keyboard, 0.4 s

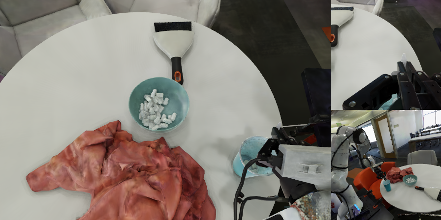R 235 430 159, 8 50 86, 100 -2 -7, 8. Camera 606, 0 89 45, 100 0 0

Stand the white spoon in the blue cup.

> a1 f11 s4 x7
